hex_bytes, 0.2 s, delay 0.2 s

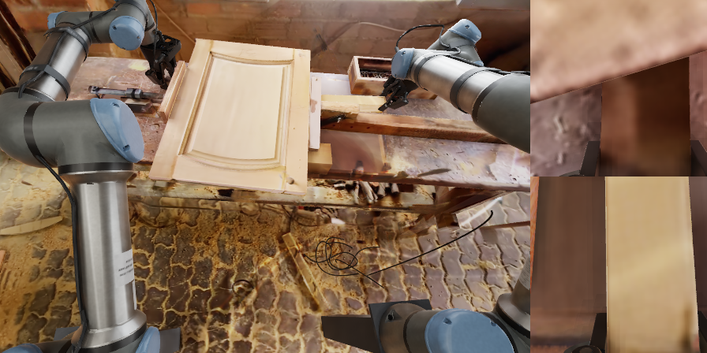R 454 725 685, -38 93 0, 2 0 100, 43. L -321 732 762, 13 99 -6, -39 0 -92, 47. Camera 761, 4 89 46, 100 -4 0

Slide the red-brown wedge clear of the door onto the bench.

7797FC7CB800800800F8D77E8237E68097FF7ABED8
